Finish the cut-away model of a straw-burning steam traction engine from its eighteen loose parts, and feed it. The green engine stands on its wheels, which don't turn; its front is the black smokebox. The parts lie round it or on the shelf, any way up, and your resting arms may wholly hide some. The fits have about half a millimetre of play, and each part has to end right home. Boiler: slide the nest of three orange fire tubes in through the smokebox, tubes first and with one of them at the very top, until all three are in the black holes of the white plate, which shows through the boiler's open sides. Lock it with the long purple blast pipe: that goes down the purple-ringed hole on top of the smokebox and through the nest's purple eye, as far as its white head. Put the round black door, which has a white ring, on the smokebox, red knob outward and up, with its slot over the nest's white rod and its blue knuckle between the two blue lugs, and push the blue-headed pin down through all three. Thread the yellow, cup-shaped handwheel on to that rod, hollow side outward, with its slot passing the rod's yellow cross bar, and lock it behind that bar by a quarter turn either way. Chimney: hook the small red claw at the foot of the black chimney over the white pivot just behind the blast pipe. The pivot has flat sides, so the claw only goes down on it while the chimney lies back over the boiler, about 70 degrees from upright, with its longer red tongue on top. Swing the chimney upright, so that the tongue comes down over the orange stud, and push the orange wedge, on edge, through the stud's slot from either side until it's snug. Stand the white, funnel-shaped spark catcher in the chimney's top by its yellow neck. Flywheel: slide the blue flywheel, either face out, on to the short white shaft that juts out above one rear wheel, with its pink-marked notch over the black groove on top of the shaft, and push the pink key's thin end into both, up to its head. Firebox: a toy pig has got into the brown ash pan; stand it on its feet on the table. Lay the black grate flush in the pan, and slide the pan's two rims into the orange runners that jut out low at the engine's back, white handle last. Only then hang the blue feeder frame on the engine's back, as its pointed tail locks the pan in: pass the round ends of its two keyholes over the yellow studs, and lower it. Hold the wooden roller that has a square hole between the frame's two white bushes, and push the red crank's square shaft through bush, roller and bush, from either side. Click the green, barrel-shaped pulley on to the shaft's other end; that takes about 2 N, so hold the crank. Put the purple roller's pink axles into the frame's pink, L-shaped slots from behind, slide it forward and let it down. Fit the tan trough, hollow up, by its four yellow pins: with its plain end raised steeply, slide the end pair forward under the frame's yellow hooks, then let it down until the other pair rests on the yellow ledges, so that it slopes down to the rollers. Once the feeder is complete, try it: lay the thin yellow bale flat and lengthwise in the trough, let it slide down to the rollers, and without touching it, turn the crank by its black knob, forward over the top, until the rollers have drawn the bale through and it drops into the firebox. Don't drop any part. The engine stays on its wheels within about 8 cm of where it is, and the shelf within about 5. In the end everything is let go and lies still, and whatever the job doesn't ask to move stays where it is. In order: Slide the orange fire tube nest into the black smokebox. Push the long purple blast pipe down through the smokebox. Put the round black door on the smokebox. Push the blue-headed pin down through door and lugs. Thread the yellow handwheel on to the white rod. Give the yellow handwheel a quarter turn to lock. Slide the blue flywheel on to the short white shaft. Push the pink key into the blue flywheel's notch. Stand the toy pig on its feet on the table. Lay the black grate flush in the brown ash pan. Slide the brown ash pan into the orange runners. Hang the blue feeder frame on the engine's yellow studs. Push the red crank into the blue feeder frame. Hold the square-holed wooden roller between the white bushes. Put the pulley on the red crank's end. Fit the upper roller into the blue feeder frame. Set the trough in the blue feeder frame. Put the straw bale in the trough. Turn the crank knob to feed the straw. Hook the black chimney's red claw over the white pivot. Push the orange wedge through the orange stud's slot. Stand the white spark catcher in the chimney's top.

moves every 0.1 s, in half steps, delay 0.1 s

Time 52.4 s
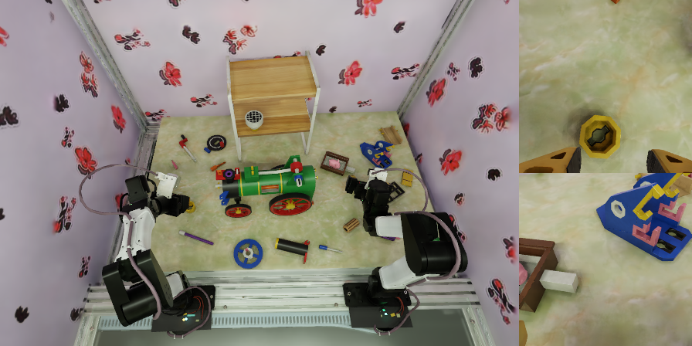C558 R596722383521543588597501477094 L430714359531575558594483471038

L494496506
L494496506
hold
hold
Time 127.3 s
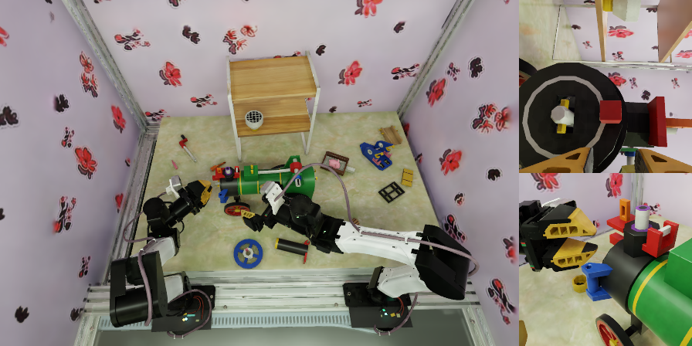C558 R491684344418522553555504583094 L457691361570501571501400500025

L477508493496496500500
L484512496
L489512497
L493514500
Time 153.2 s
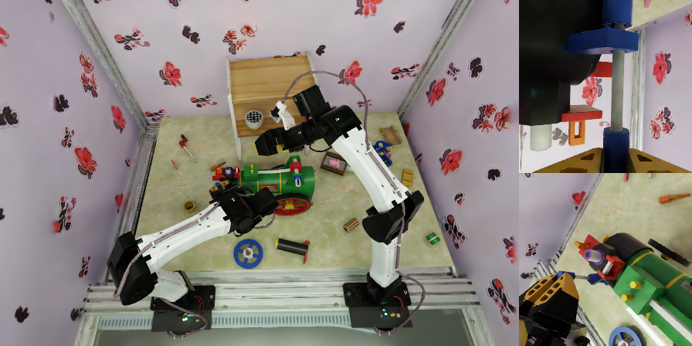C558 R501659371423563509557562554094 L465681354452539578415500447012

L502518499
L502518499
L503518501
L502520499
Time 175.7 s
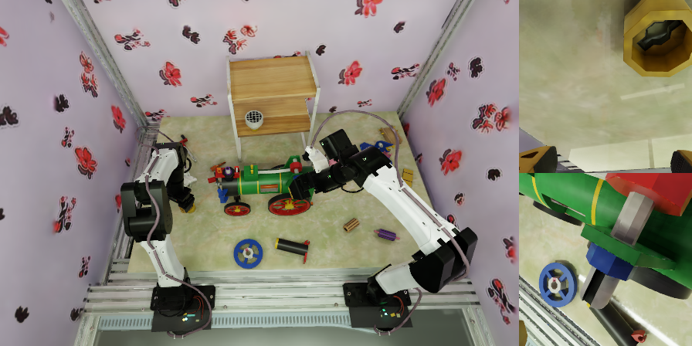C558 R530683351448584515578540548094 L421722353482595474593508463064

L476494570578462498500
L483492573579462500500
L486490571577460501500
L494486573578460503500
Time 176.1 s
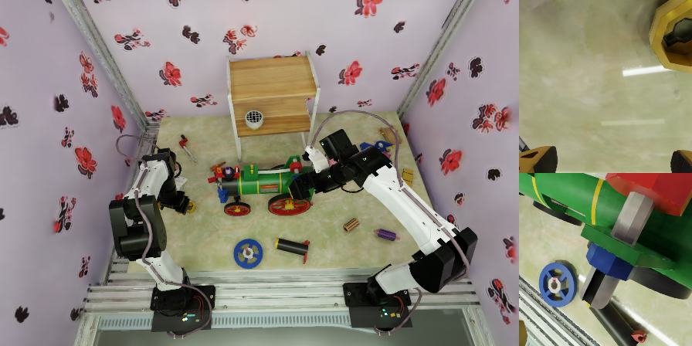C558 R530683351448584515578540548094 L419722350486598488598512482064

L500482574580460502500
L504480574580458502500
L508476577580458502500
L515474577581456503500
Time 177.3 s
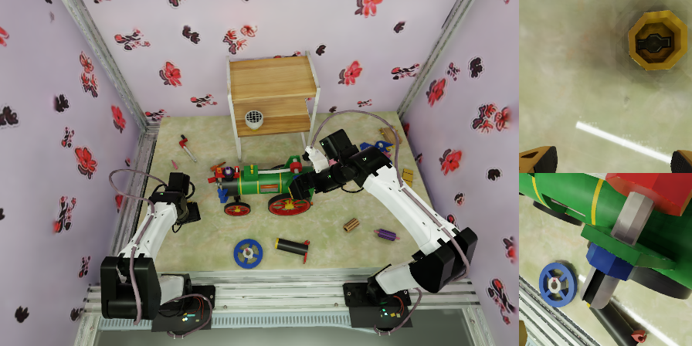C558 R530683351448584515578540548094 L430722344481596523594510533064

L510466573552488502500
L510466573552490502500
L511466575552490502500
L510466576551490500500
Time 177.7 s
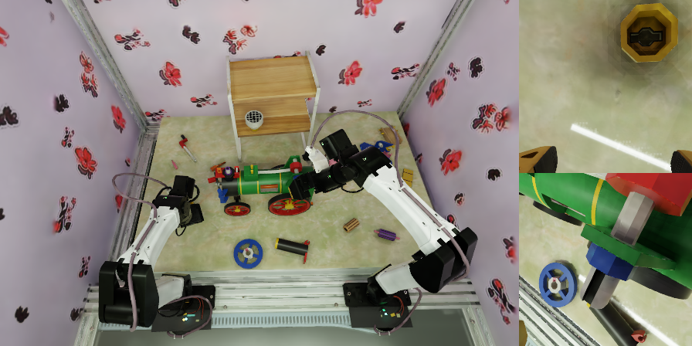C558 R530683351448584515578540548094 L433722343481595525593509536064

L503466577549492501500
L500464579548494499500
L500466579547494500500
L500464579547496500500
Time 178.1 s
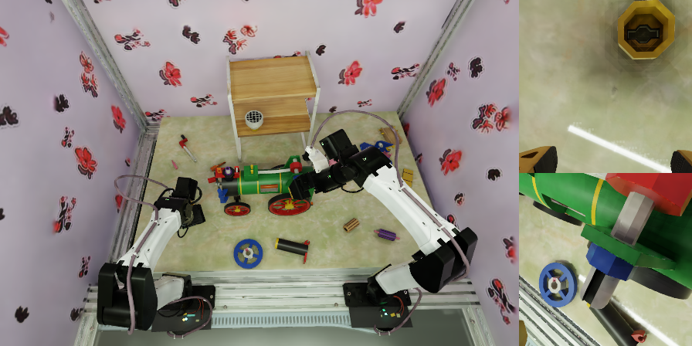C558 R530683351448584515578540548094 L433722342480594526592509537064

L500466579547496500500
L502466578544498500500
L502468575541498499500
L506472569536500498500
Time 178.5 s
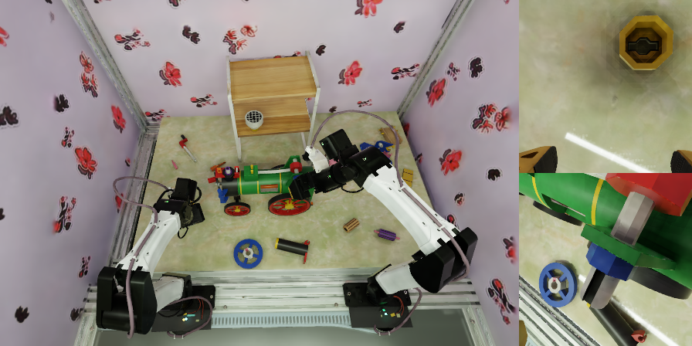C558 R530683351448584515578540548094 L433721345479592532592508539064

L506474561531500498500
L506476554527500498500
L506480545524500497500
L506484538520500498500
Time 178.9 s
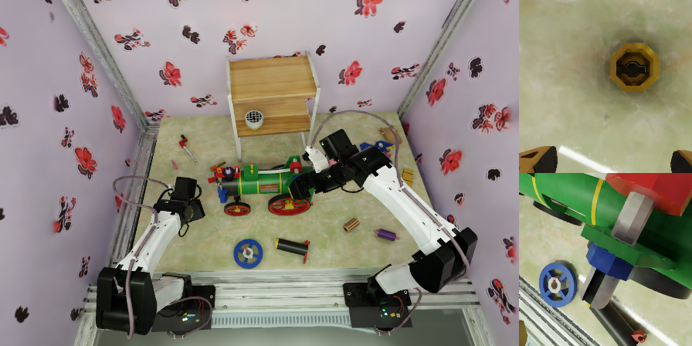C558 R530683351448584515578540548094 L433720349478590539592505540064

L504486530515500498500
L502490520511500498500
L503494512
L501498506
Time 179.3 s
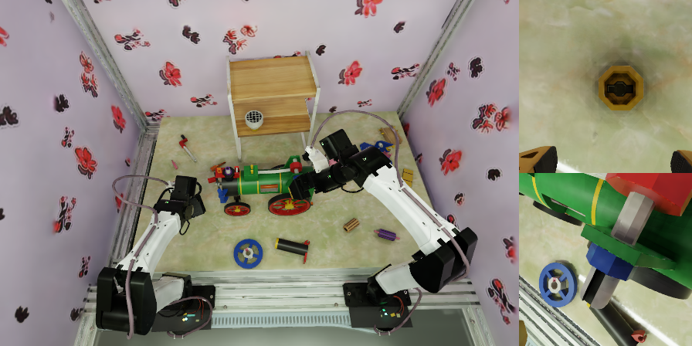C558 R530683351448584515578540548094 L433718352479587544592502540064

hold
hold
hold
hold
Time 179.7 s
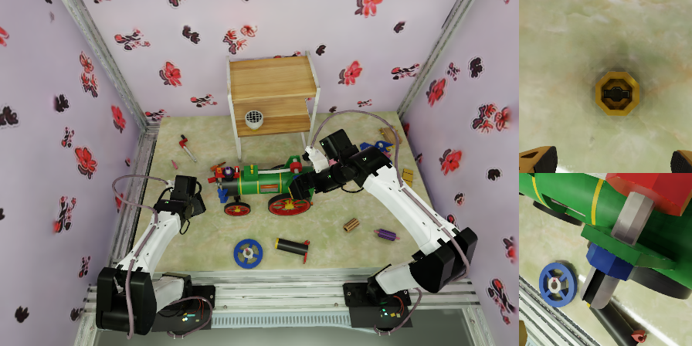C558 R530683351448584515578540548094 L433718353479587545592501540064

L500502496
L500502496
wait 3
L498508513502500499500
L497518527505500497500
L494534536506500499500
L493550544
L491554536501500497500
L490548531501502497500
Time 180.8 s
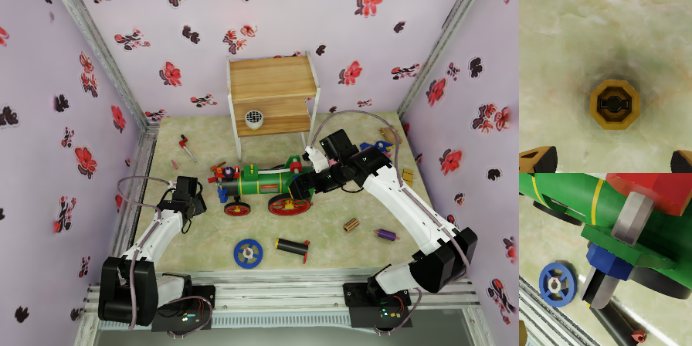C558 R530683351448584515578540548094 L432725356478587545591501542064

L494538525501504497500
L496528521
L500518516
L503512512
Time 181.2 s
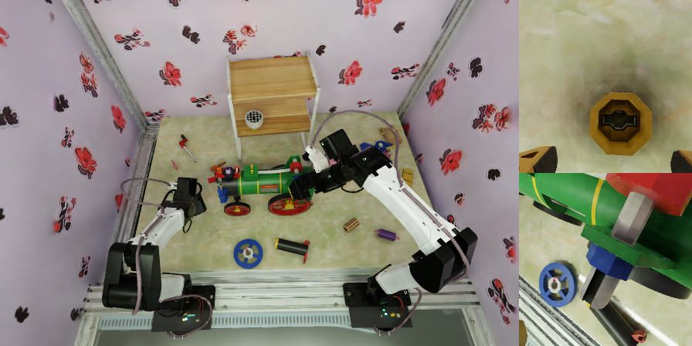C558 R530683351448584515578540548094 L431728358478586545591501542064

L503510510
L504512507496504498500
L503512505496504498500
L503512505496504498500
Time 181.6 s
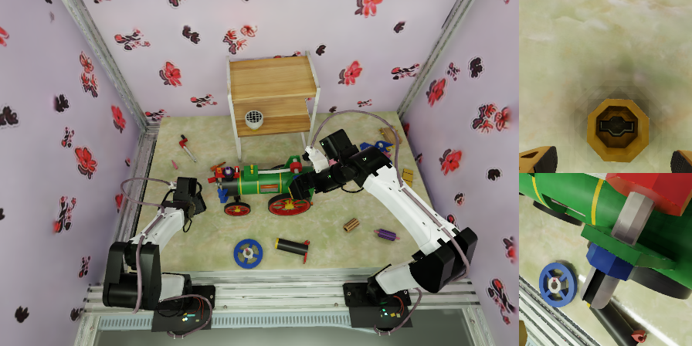C558 R530683351448584515578540548094 L431729358478586546591501542064

L501514509
L498514513
L498514513
L497514511
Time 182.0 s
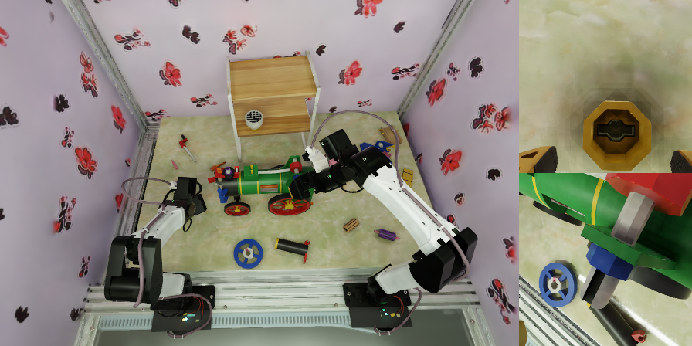C558 R530683351448584515578540548094 L431731360479587545591501541064

L497516511
L496518509
L497516506
L498510504
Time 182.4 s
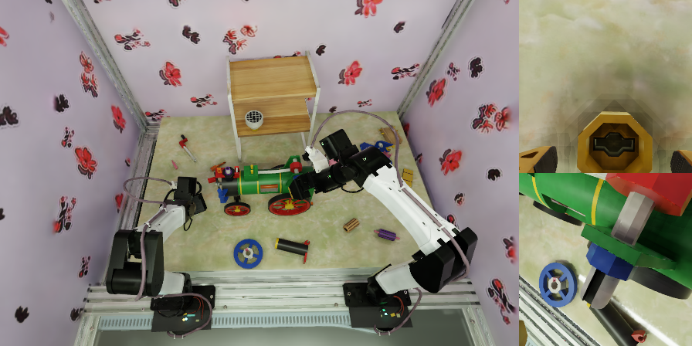C558 R530683351448584515578540548094 L431733361479587545591500541064

L499504503
hold
L499504498
L501504497
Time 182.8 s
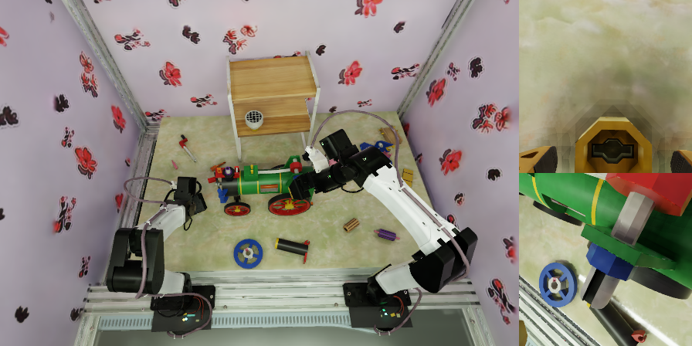C558 R530683351448584515578540548094 L431733362480586546591500541064

L499504498
hold
hold
L500500500500500500460
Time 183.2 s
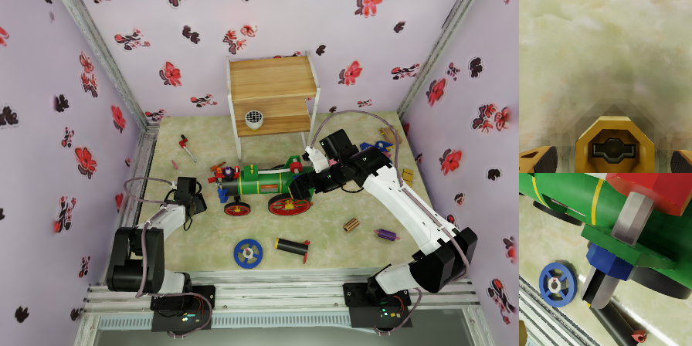C558 R530683351448584515578540548094 L430734361480587545591500541064

L500500500500500500460
L500500500500500500460
L500500500500500500462
L500500500500500500462
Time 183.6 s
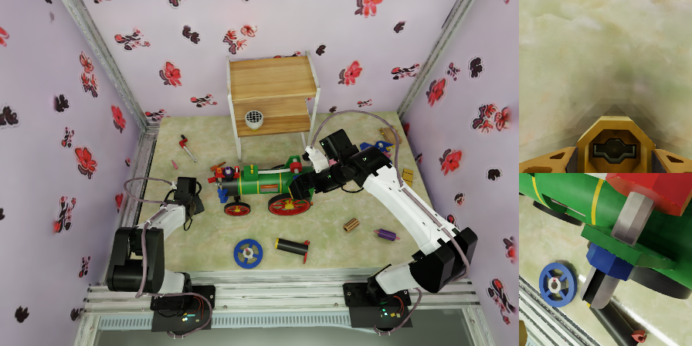C558 R530683351448584515578540548094 L430734361480587545591500540039

L500500500500500500462
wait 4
L507490473485500495490
L512482446471498489490
L518456459471490478490
L521432481476482468490
L523428496479474461490
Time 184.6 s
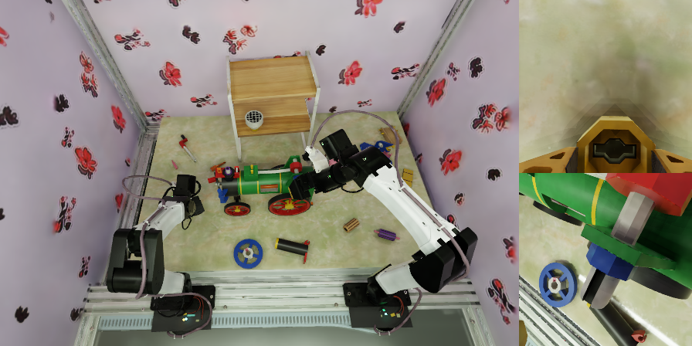C558 R530683351448584515578540548094 L432731359485592536591498542039

L525440495477470458490
L528462481467470457490
L531478470462470455490
L533478469461470453490
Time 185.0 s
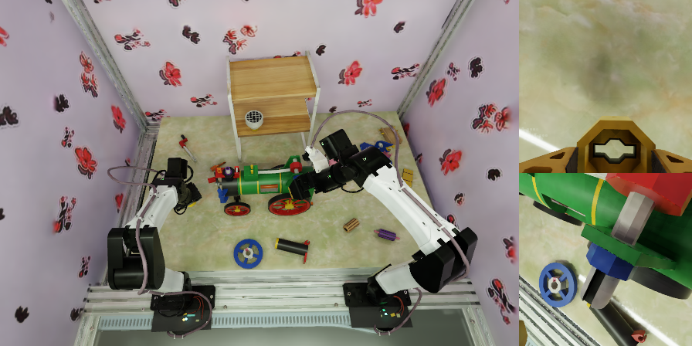C558 R530683351448584515578540548094 L434722363498596529583485554039

L532472472463470452490
L532468476463470452490
L535466477463470452490
L537464476461470453490
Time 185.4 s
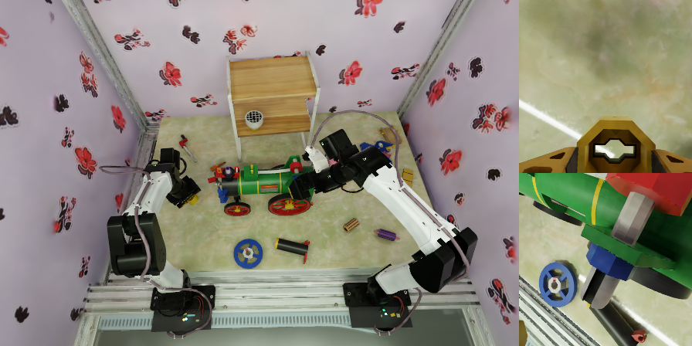C558 R530683351448584515578540548094 L436719364515597518570476567039

L538462473461470453490
L538462473461470453490
L538462473460470452490
L539460475461470449490
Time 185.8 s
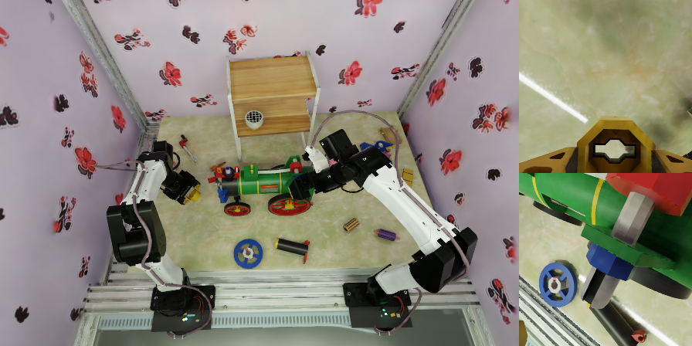C558 R530683351448584515578540548094 L439715365532594510556473578039

L539458475461470449490
L540454477461470449490
L541452478459470450490
L540450481459470450490
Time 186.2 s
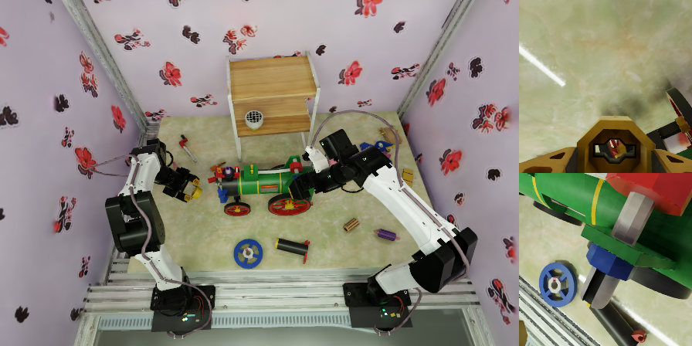C558 R530683351448584515578540548094 L441712366550587505540473588039

L539450479458470448490
L539448479460470447490
L538446482459470445490
L539444484459470445490
